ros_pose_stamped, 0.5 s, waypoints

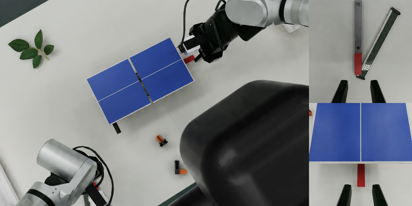R 357 -202 76, 5 52 -85, 99 -10 0, 30. L 234 262 68, -13 10 -99, -5 99 11, 35. Camera 156 80 1167, 13 -9 -99, -56 -83 0
right_pose: {position: {x: 0.3573, y: -0.2015, z: 0.0757}, orientation: {x: -0.715, y: -0.645, z: -0.199, w: 0.183}}
right_gripper: {position: 0.0301}
left_pose: {position: {x: 0.2336, y: 0.2617, z: 0.0683}, orientation: {x: 0.027, y: -0.996, z: -0.051, w: 0.064}}
left_gripper: {position: 0.0345}

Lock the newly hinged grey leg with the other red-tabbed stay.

right_pose: {position: {x: 0.3573, y: -0.2013, z: 0.0758}, orientation: {x: -0.715, y: -0.645, z: -0.199, w: 0.183}}
right_gripper: {position: 0.0303}
left_pose: {position: {x: 0.2289, y: 0.2634, z: 0.0220}, orientation: {x: 0.027, y: -0.996, z: -0.055, w: 0.068}}
left_gripper: {position: 0.0344}
